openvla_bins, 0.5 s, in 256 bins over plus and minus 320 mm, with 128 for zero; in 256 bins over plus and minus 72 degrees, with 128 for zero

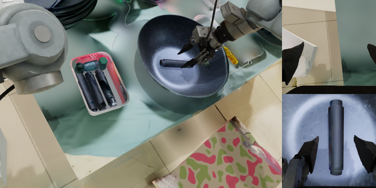R 139 -117 887, -68 40 62, -13 -90 43, 52. L -275 -52 582, -46 4 89, 85 -28 45, 92. Camera 701, 30 -45 -84

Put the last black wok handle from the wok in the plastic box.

126 131 134 128 129 127 39 128 128 128 128 128 128 255
